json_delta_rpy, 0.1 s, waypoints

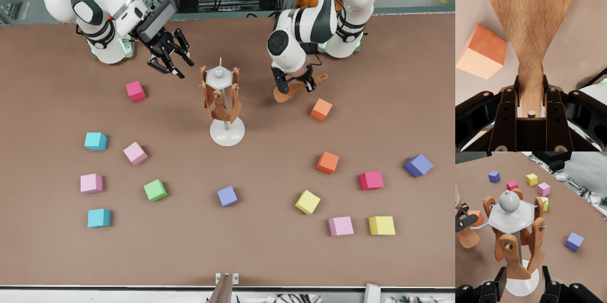R 361 -100 389, 38 59 -71, 85 -52 3, 49. L 249 355 121, -14 52 -85, -98 -22 2, 27. Camera 849 48 1079, -31 -3 -95, 0 100 -3

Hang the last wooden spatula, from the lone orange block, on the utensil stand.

{"right": {"position": {"x": 13.1, "y": -37.8, "z": 18.3}, "rotation": {"roll": 0.1, "pitch": -0.7, "yaw": 0.3}, "grip": 0.54}, "left": {"position": {"x": -2.4, "y": -35.8, "z": 36.3}, "rotation": {"roll": 5.4, "pitch": 0.0, "yaw": -9.5}, "grip": 0.00}}
